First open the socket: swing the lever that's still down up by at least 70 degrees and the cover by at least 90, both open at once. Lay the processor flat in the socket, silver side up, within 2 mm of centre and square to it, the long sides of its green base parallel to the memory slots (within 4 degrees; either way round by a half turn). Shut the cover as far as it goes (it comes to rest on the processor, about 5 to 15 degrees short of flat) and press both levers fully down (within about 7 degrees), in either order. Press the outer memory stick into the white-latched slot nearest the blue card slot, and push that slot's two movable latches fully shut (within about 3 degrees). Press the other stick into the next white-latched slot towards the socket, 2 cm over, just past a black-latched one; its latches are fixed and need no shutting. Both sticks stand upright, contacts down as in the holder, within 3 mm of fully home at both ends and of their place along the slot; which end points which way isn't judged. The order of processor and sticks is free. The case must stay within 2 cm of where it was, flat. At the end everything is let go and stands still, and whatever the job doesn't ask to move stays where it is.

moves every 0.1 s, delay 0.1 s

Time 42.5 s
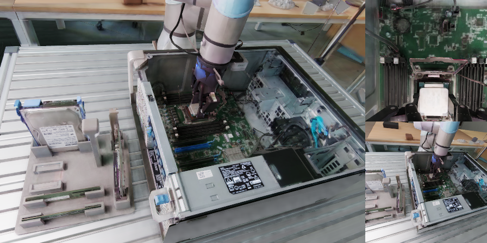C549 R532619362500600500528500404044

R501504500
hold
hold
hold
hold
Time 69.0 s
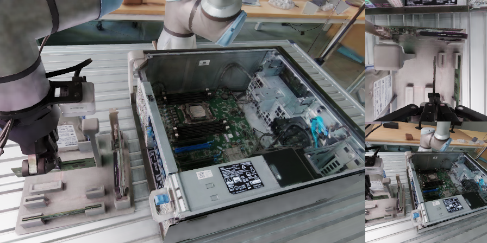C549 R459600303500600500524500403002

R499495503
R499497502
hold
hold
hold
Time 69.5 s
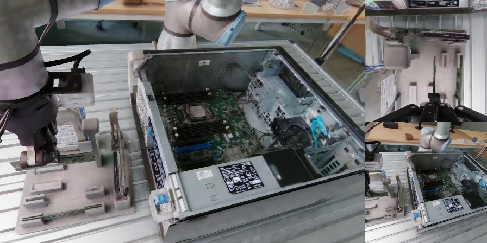C549 R459599304500600500524500403002

R500502499
R500502499
R500502499
hold
hold
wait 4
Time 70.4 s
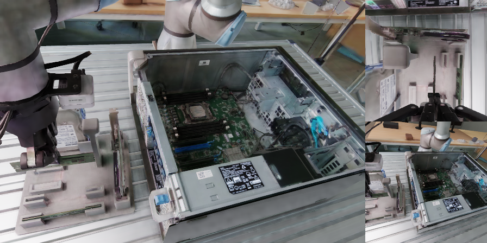C549 R459599304500600500524500403002

hold
R500492500
R500485500
R500463500
R500443500
R502422501
R504408502
R516411510
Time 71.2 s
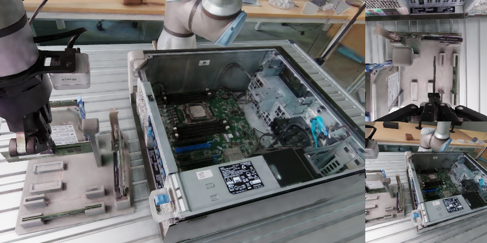C549 R459586304500600501524500403002

R528418517
R549439530
R566457540499499500499
R581474549
R591486555500498500499
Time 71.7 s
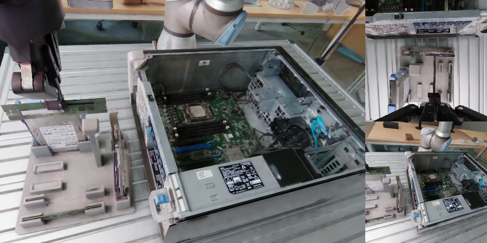C549 R472566311500600500524500403002

R597493558
R599497560500497500499
R600499562
R600500562
R599502562500498500499
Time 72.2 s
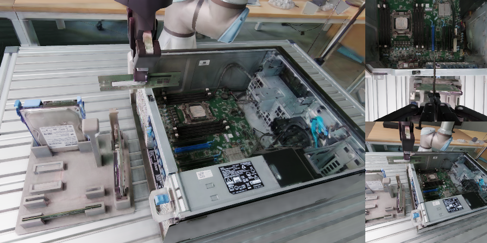C549 R501564328500600500527500404002

R598504561
R586517554500498500499
R574530547
R554554534
R537574524
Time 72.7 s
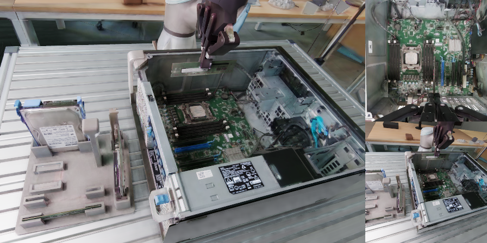C549 R527569344500600500528500404002

R522591514
R512601509
R506598505
R503590504
R501571503
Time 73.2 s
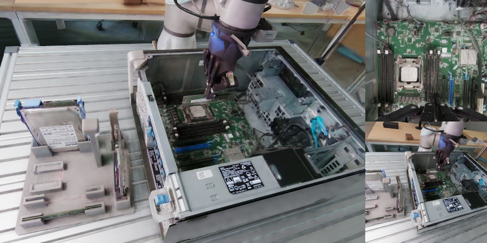C549 R533596347500600500529500404002

R500554503
R500535502
R500521501
R500511501
R500505501
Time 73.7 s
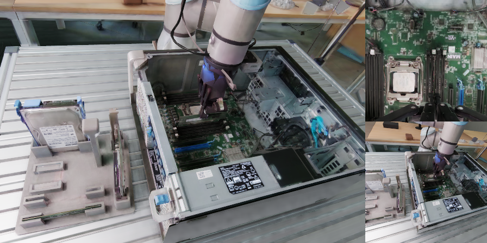C549 R533609348500600500529500404002

R500502501
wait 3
R500502500
R500503500
R500504500
R500505500
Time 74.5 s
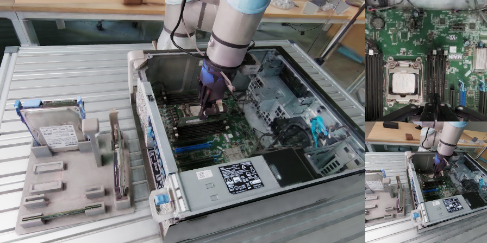C549 R533610348500600500529500404002

R500504500
R500504500
R500504500
R500504500
R500504500
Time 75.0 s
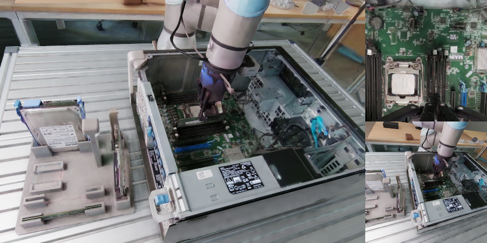C549 R533611348500600500529500404002

R500504500
R500504499
R500504499
R500504499
R500503500
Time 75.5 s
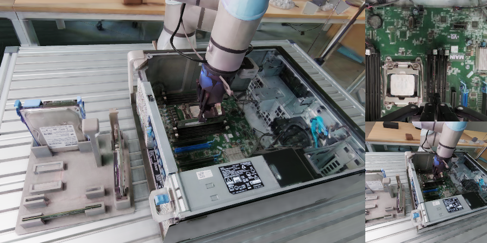C549 R533613348500600500529500404002

R500503500
R500503499
R500503499
R500502499
hold
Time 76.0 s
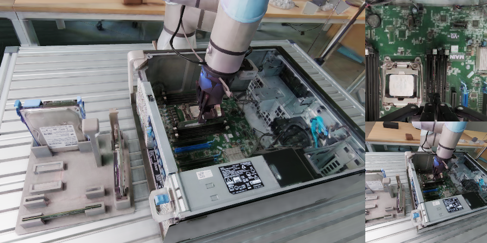C549 R533613348500600500529500404002

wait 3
R500501500
R499501500
hold
R498502500
R498502500
R498502500
R498502500
R499502500
R500502500
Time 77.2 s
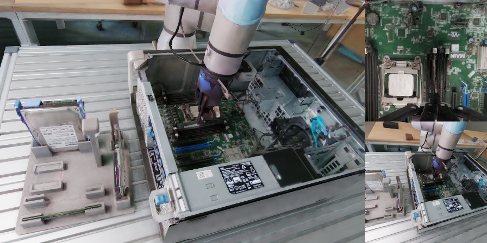C549 R532614348500600500529500404001

R501502500
R501502500
R501503500
R501502500
R502502500
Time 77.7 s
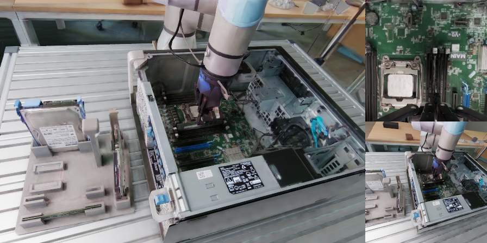C549 R532615348501600500529500404002

R502502501
R502501501
R501501501
R501501501
R501501501
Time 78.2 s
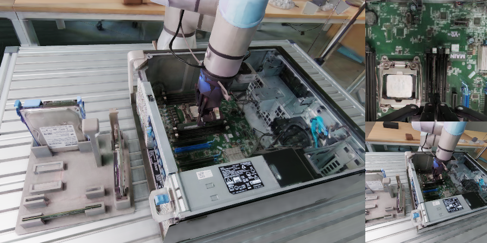C549 R533615347500600499529499404002

R501501501
R501501501
R501501502
R501501502
R501501502
R501501502
R501501502
R501501502
R501501502
R501500502501500500514
R501499502501500500511
R501497502501500500511
R501495502501500500511
R501483500
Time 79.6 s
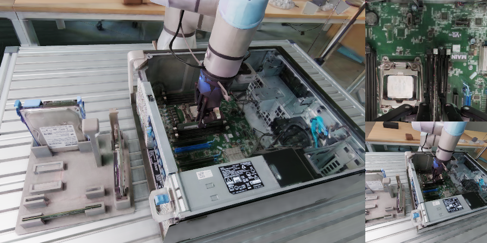C549 R533616348500600501529500404013

R501471499
R501448499
R500429499
R500410499
R500397500
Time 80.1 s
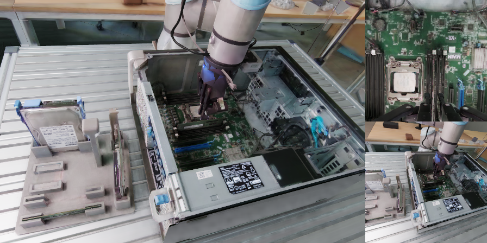C549 R533603348500600501529501404012

R496396496
R491398493
R476415482499501500506
R463431471499501500506
R446453457499501500506
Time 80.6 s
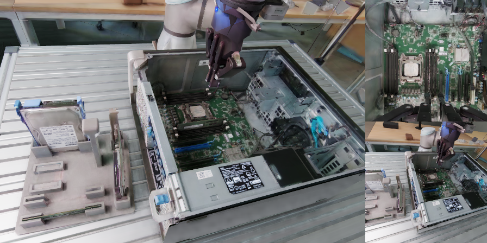C549 R529575345500600500528500404013

R432470445500502500506
R422483437
R416491432
R413495429
R411498428500502500500
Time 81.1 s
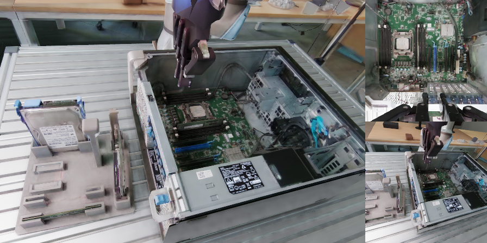C549 R508568327500600501527500404019

R411498427
R410499427
R410499427
R411499427500502500500
R417507432
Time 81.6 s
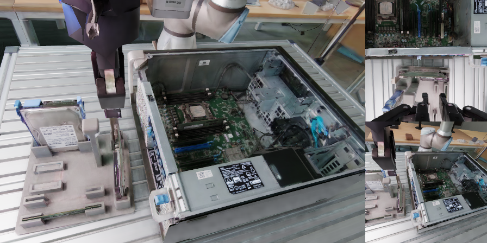C549 R481567305500600500525500403019

R423515437
R439535450
R452553461
R469573474
R482587484
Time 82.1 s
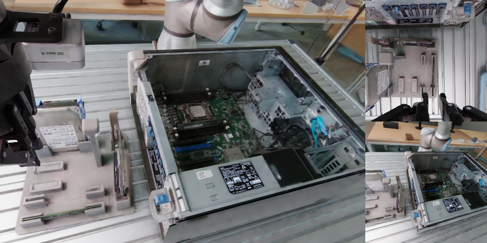C549 R462577289500600501524500403019

R491588492
R497584497
R499567499
R500551500
R501533500
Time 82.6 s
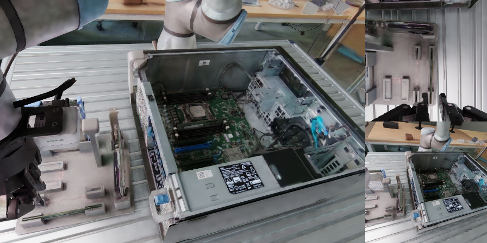C549 R459601286500600500524500403019

R501519500
R501510500
R501504500
hold
hold
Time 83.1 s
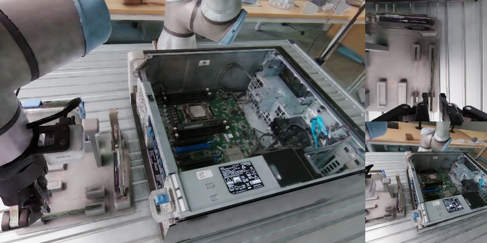C549 R459606287500600500524500403019

hold
hold
hold
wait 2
R499498499
R499498499
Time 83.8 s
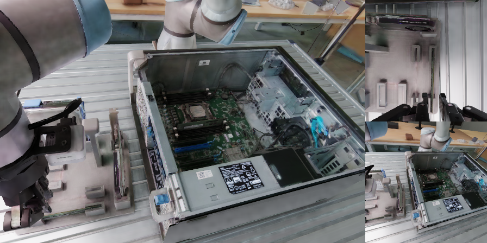C549 R460606287501600501524501403019

hold
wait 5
R503506501
R505511502
R510525503
R515537504
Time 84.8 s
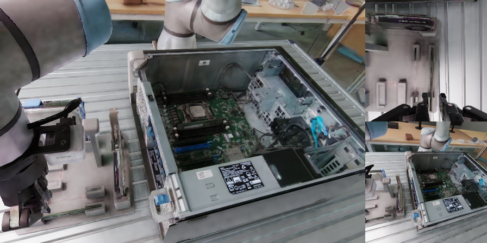C549 R460606287500600500524500403019

R513541504
R510541503
R506535503
R504529502
R503521502
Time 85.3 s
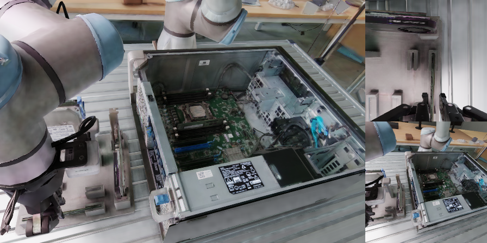C549 R463617287500600500524500403019

R502515501
R502510501
R501507501
R501505501
R501504501
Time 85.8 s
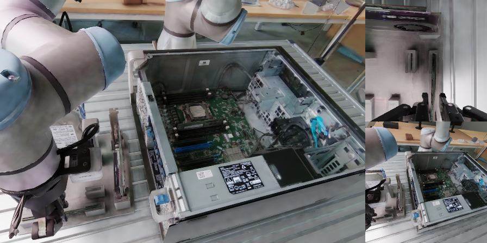C549 R463620287500600500524500403019

R501503501
R501502501
hold
hold
hold
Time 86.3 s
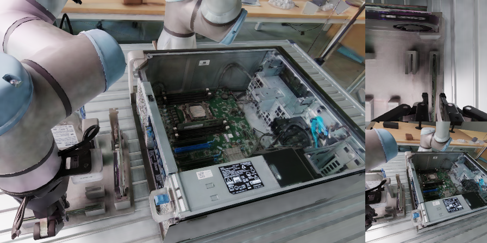C549 R463621288500600501524500403019

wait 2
R500499500499500501482
R500499500499500500482
R500499500499500501482
hold
R499498499
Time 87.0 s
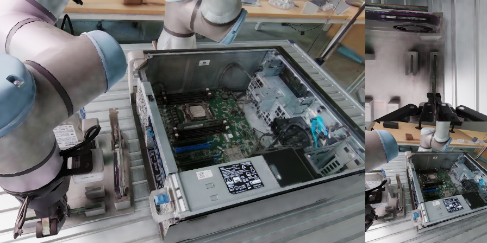C549 R463621288500600500524500403002

hold
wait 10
R501496500
R501491500
R501483500
R500475500
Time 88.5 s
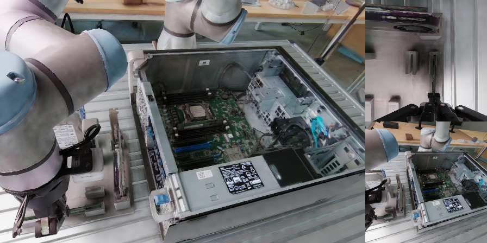C549 R463620288500600500524500403002

R500464502
R499456504
R496455517
R493457530
R490462541
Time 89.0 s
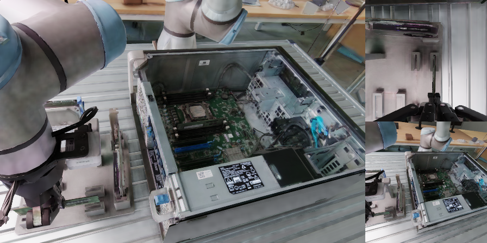C549 R463608289500600500524500403002

R489468548
R491475543
R492481536
R495488525
R497493515
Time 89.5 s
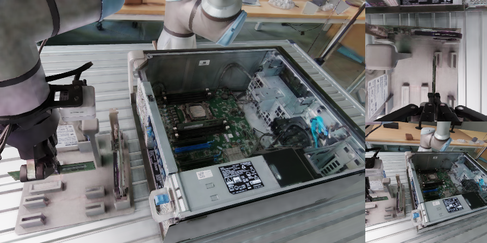C549 R460600301499600500524500403002

R499496509
R500498505
R500499503
hold
hold
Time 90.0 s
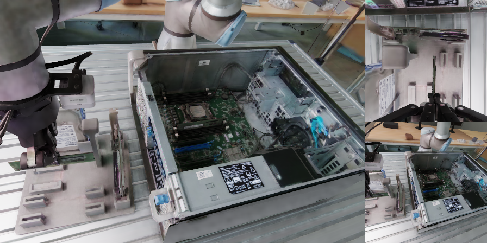C549 R459599304500600500524500403002

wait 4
R500493499
R500486499
R500465499
R500445499
R502425500
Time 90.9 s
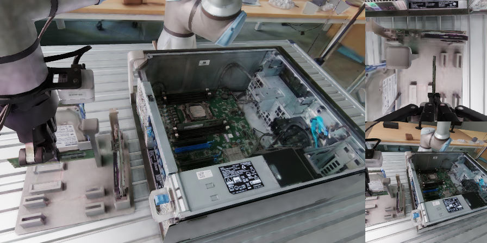C549 R459594304500600500524500403002

R504410502
R516413508
R528420514
R550440525
R568458535500499500499
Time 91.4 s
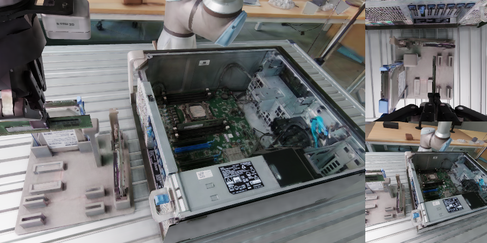C549 R464570306500600500524500403002

R584475543
R594488549500498500499
R599495552
R602498553500498500499
R603500554500498500499
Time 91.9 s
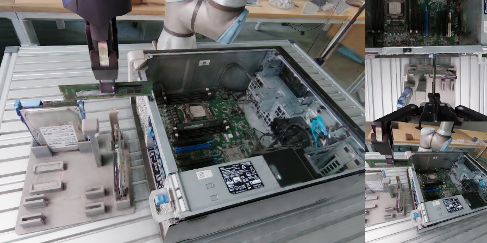C549 R490564319500600500526500403002

R603501554500497500499
R602503554
R600505553
R587519546
R575532540501498500499
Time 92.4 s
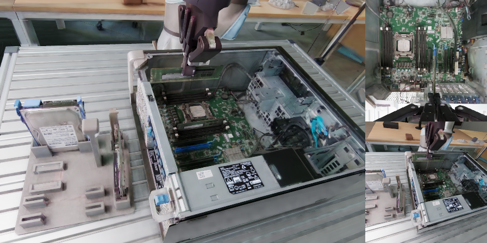C549 R521565335500600499528500404002

R553556529
R536576519
R521592512
R512603506
R506598504
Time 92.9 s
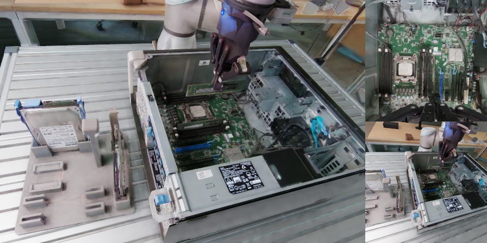C549 R534584342500600500529500404002

R503591503
R501571502
R501554502
R501535501
R501521501
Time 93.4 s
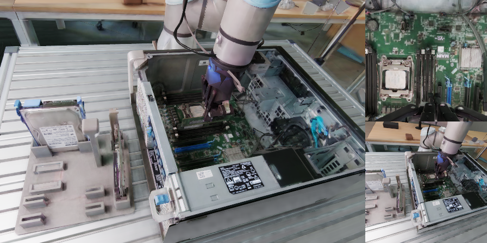C549 R534607343500600500529500404002

R501512500
R500506500
R500504500
R500502500
hold
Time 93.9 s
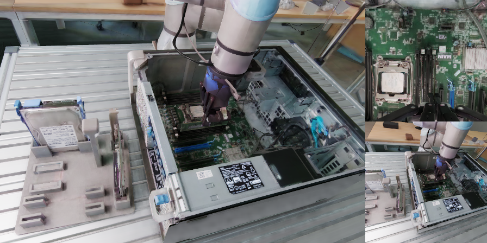C549 R534610343500600500529500404002

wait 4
R500501500
R500503500
R500504499
R500505499
R500505500
R500504500
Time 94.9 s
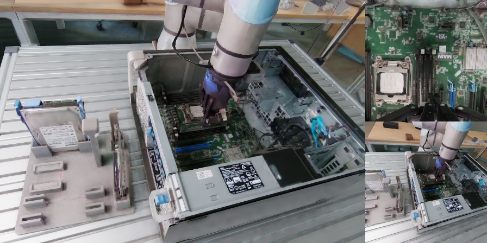C549 R534611343500600500529500404002

R501504500
R501504500
R500504500
R500504500
R500504500
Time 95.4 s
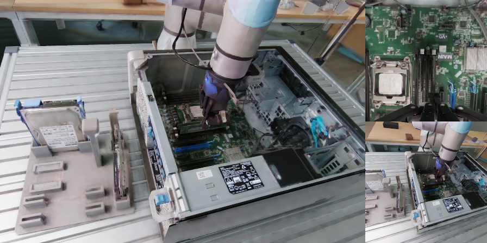C549 R534612343500600500529500404002

R500504500
R500504500
R500504500
R500504500
R500503499
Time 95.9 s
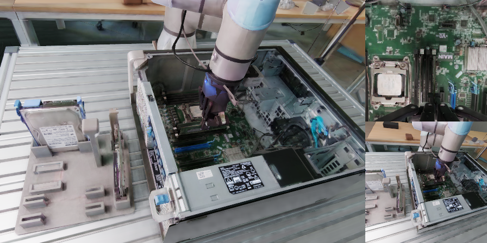C549 R534613343500600500529500404002

R500503500
hold
hold
hold
hold
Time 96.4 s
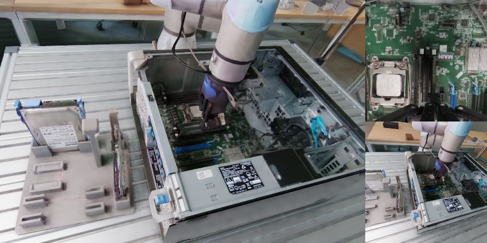C549 R534614342500600500529500404002

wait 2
R499500500
R498501500
R498501500
R498502499
R498502500
R498502499500501500499
R498502499
R499502499
R499502499
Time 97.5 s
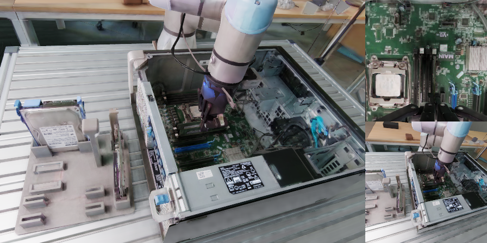C549 R534615342500600500529500404002

R500502500
R500503500
R500502500
R501502500
R501502501
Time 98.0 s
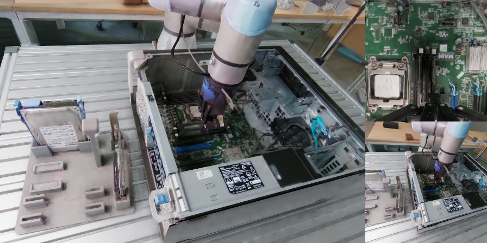C549 R534616342500600500529500404002

hold
hold
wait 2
R501501499
R501500498
R501500498500500500514
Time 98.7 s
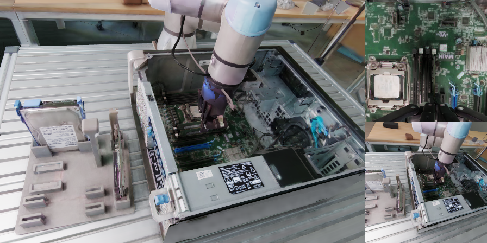C549 R534616342500600500528500404002

R501499498
R501498498
R501496498
R500488499500500500492
R500480499500500500490
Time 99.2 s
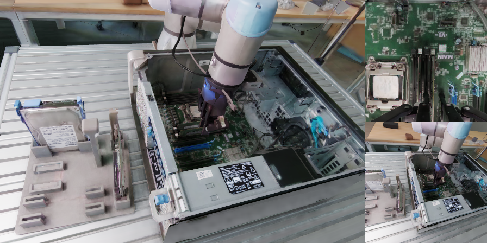C549 R534616342500600500529500404015

R504475500500500500485
R508472501499500500486
R524478505499500500494
R538485509499500500495
R553491513
